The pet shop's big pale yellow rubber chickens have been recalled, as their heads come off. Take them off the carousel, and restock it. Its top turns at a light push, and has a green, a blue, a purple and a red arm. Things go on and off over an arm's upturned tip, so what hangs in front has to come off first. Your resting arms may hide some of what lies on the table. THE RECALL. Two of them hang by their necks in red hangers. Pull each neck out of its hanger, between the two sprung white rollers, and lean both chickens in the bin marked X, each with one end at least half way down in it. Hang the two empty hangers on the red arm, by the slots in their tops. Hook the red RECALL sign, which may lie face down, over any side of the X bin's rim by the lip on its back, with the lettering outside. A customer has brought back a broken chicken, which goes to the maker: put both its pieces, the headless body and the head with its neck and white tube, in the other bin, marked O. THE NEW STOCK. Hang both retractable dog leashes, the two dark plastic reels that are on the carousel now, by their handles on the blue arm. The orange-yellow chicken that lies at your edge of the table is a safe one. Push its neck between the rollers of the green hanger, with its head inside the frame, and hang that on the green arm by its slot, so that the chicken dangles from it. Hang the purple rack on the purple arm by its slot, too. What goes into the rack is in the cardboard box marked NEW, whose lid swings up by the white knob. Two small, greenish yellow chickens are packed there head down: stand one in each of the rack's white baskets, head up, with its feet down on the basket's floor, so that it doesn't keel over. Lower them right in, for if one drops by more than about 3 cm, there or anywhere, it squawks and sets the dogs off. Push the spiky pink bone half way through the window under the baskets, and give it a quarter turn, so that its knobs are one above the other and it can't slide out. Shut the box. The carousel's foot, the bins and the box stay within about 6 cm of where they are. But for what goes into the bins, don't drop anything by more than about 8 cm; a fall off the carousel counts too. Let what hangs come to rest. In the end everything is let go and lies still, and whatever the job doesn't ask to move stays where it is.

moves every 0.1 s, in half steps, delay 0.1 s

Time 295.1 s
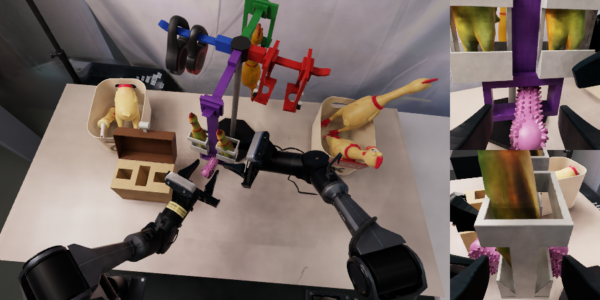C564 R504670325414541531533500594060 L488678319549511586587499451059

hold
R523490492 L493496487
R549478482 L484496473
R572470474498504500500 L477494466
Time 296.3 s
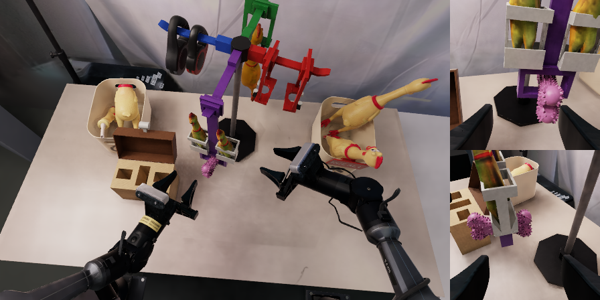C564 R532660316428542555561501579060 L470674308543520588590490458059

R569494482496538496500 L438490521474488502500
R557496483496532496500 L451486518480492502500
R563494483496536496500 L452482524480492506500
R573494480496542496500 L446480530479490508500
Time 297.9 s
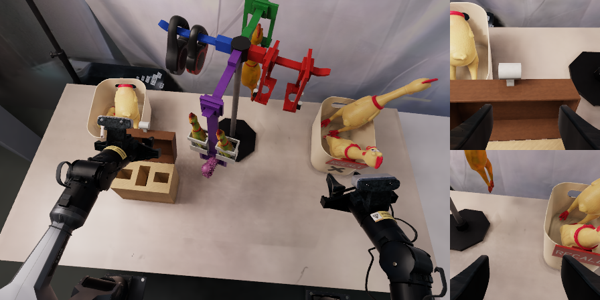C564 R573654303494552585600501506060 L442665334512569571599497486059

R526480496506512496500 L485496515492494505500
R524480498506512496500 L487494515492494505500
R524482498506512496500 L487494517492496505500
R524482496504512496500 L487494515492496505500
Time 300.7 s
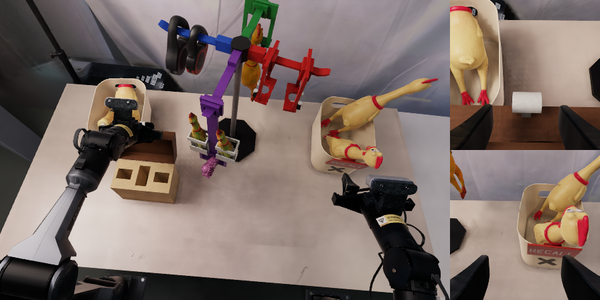C564 R580651301506551586600498494060 L440671347505575566600501491059

L501516514
L501516516
L503518516
L503518516
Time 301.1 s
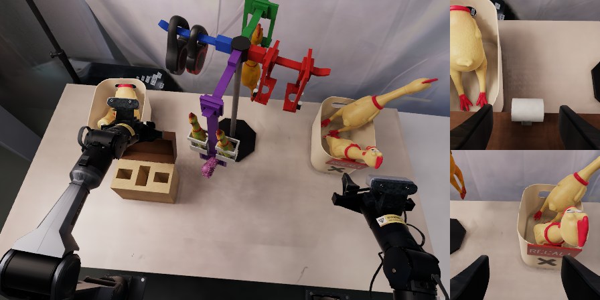C564 R580651301506551586600498494060 L440674348505575565600501491059

L503516516
L503510512
L503504508
L502500504
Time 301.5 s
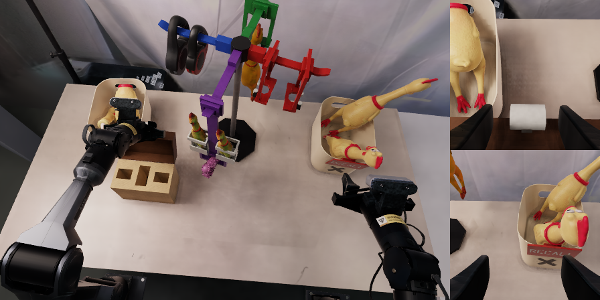C564 R580651301506551586600498494060 L440676350505576565600501491059

L502500504
L502500504
L502500504
hold
hold
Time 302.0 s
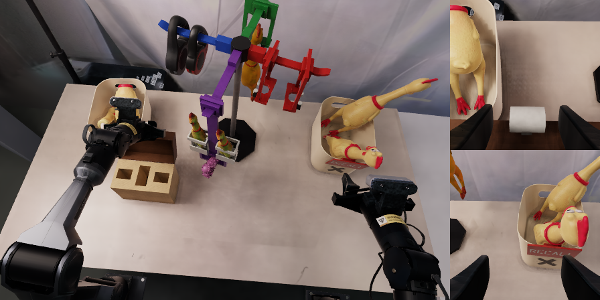C564 R580651301506551586600498494060 L440675350506575566600501491059

hold
hold
hold
hold
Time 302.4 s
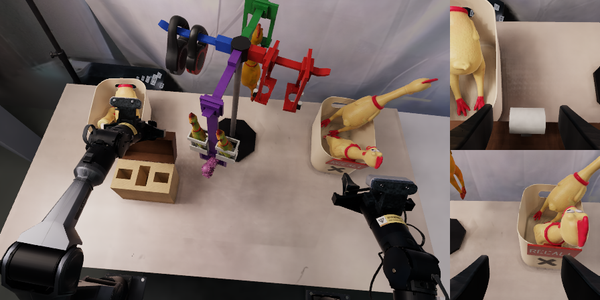C564 R580651301506551586600498494060 L440676350506575566600501491059

hold
hold
L500500500502500500460
L500500500502500500460
L500498500502500500460
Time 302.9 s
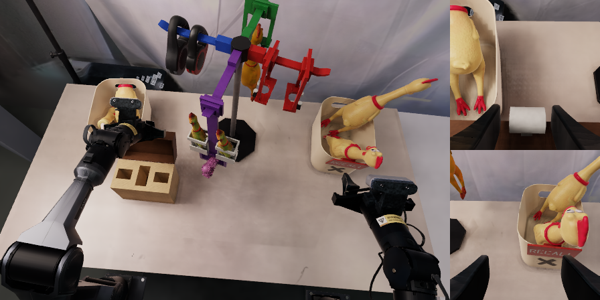C564 R580651301506551586600498494060 L440676350506575566600501491028

L500496500500500500473
L500496500500500500473
L500498500500500500473
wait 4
L498482478498500500490
L496466456496500500490
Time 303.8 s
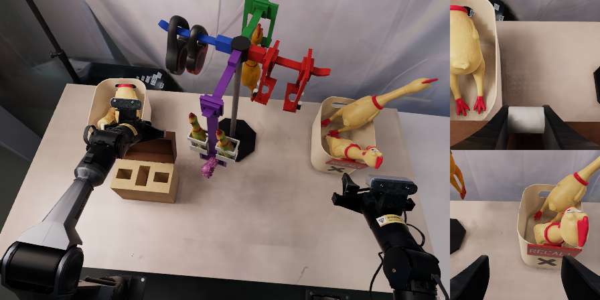C564 R580651301506551586600498494060 L440676350506575566600501491028

L493460432492500501490
L491460418492500501490
L495472438
L495482436496500500490
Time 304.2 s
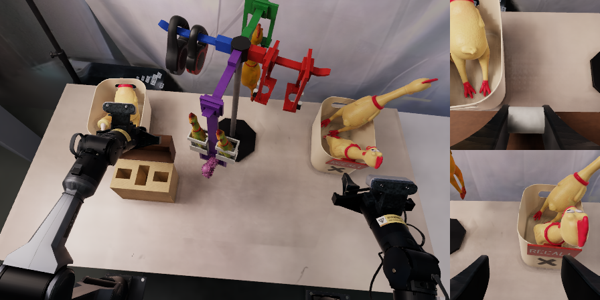C564 R580651301506551586600498494060 L438670339505578562600501491028

L496488428496500500490
L497490440
L497498434494500500490
L496506428494500500490
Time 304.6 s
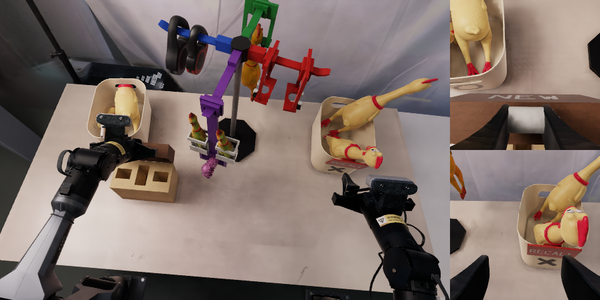C564 R580651301506551586600498494060 L437669329505580560600501491028

L495506440
L495516438494500500490
L495526432494500500490
L495526442
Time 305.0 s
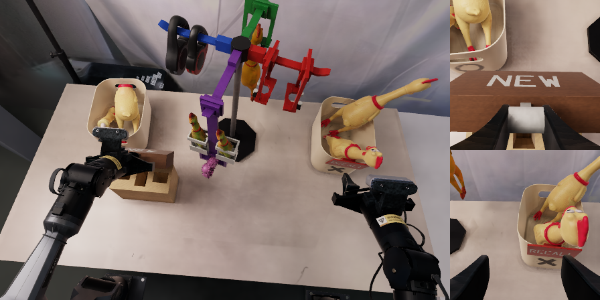C564 R580651301506551586600498494060 L437671319505581558600501491028

L495536442494500500490
L495544440492500501490
L496538452494500500490
L497542460496500500490
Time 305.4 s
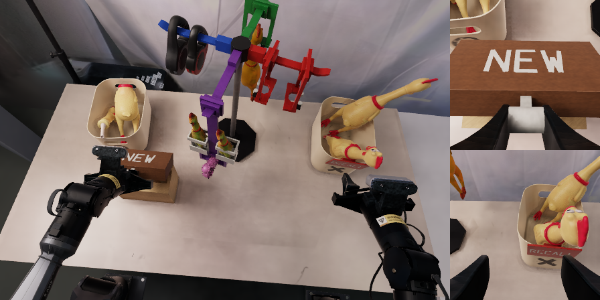C564 R580651301506551586600498494060 L436678309504584554600501491028

L497542468496500500490
L498544470
L498534476
L499530484498498500490
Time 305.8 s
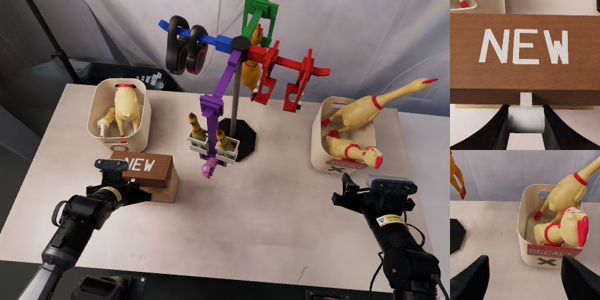C564 R580651301506551586600498494060 L435684304504585552600501491028

L499526490
L499526492
L499524492
L499524492498500500490
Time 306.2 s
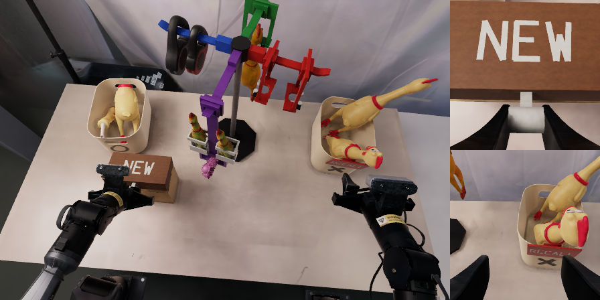C564 R580651301506551586600498494060 L435688303504586552600501491028

L499522492
L499522492
L499520492496500500490
L502516494
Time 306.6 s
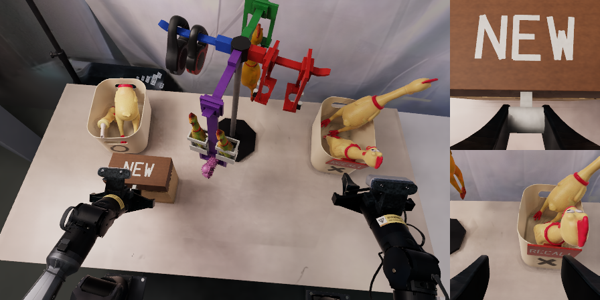C564 R580651301506551586600498494060 L435690302504586551600501491028

L502510496
L502510496
L500510496
L500510496
L502510496
L500506496
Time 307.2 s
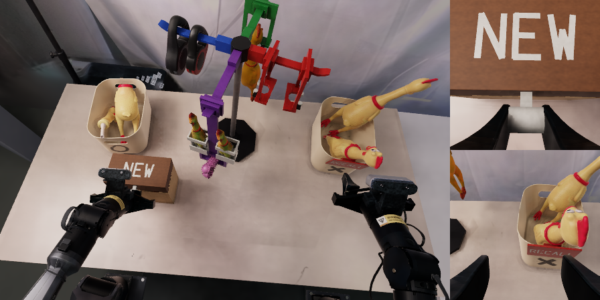C564 R580650301506551586600498494060 L435691301504586550600501491028

L500504498
hold
hold
L500500500500500500523
L500500500500500500523
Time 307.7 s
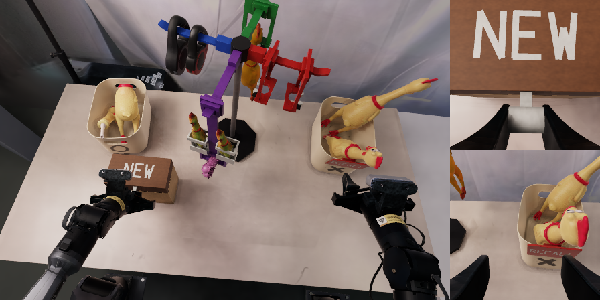C564 R580650301506551586600498494060 L435691301504586550600501491030

L500500500500500500519
hold
hold
hold
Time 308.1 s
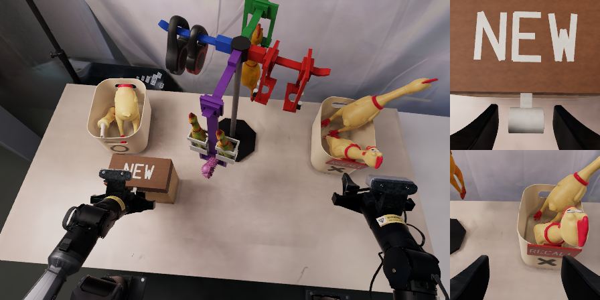C564 R580650301506551586600498494060 L435691301504586550600501491049

hold
L499480490
L498460478
L498432470512500499500
L498412470524500498500
L496410478534500497500
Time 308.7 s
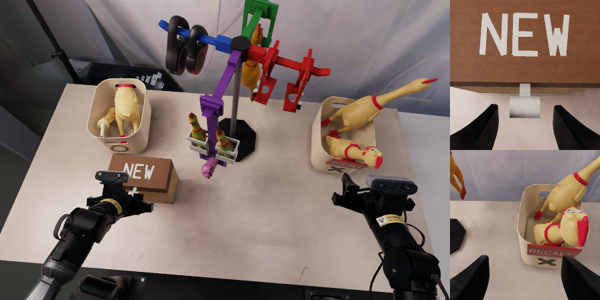C564 R580650301506551586600498494060 L435684297504584554600501491049

L495414486538498497500
L495428492534498497500
L496440494530498496500
L496460496520498496500
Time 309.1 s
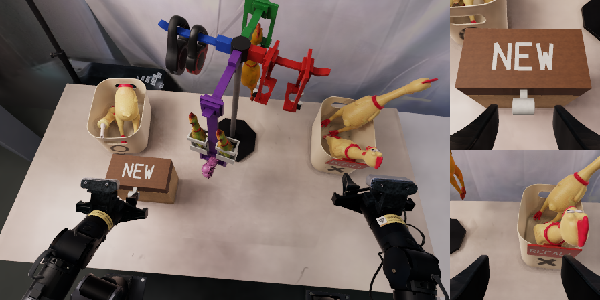C564 R580650301506551586600498494060 L435673296506573568600501491049

L498476498512498499500
L498486500506498500500
L498492500
L496492500
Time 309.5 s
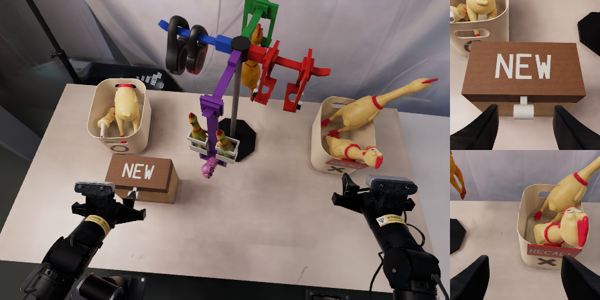C564 R580650301506551586600498494060 L435670296506569572600501491049

L498494500
L498494500
L498494500
L498496498
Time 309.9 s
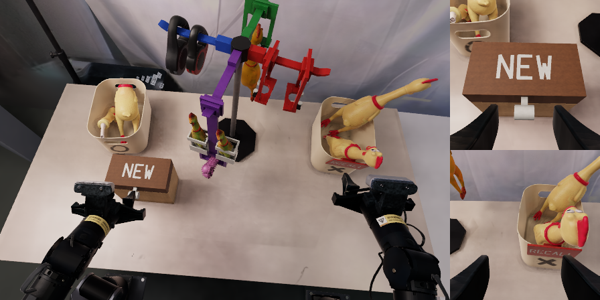C564 R580650301506551586600498494060 L435670296505569572600501492049

hold
hold
hold
hold
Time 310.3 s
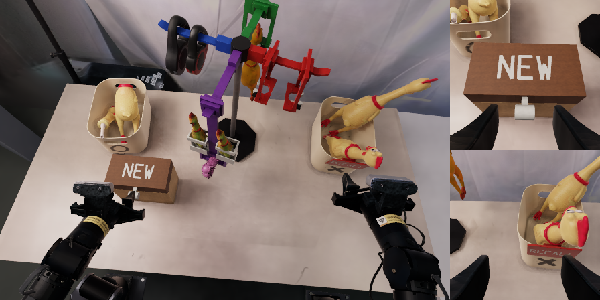C564 R580650301506551586600498494060 L435670295505569572600501492049

hold
hold
hold
hold
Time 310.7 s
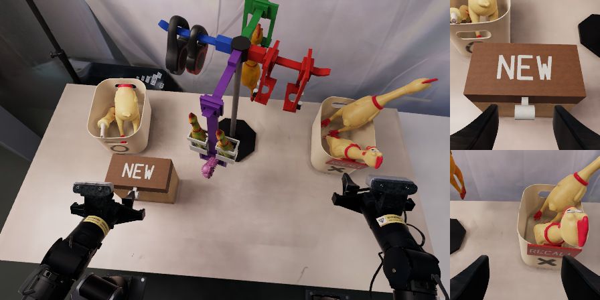C564 R580650301506551586600498494060 L435670295505569572600501492049

hold
hold
hold
hold
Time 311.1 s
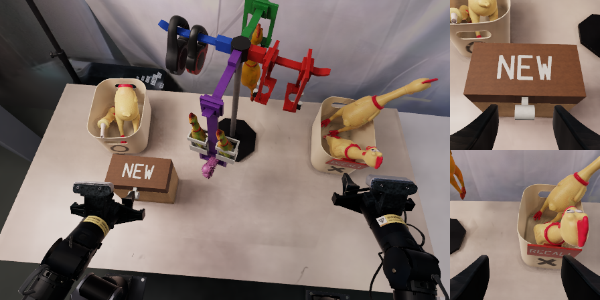C564 R580650301506551586600498494060 L435670295505569572600501492049

hold
hold
hold
hold
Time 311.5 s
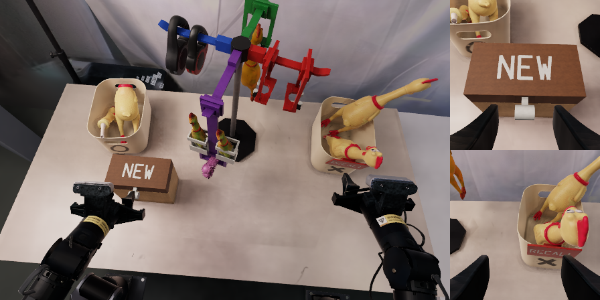C564 R580650301506551586600498494060 L435670295505569572600501492049

done
